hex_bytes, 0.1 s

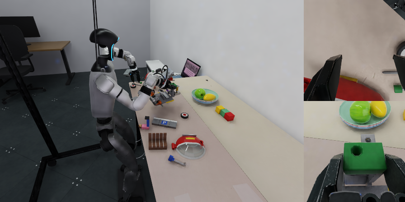R 135 426 866, 77 45 44, 44 11 -89, 40. L -122 507 1111, 20 97 -16, -74 25 63, 60. Camera 587, 0 53 85, 100 0 0

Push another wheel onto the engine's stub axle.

800800800800800800FFF7E285E80E7A87FD7B340D
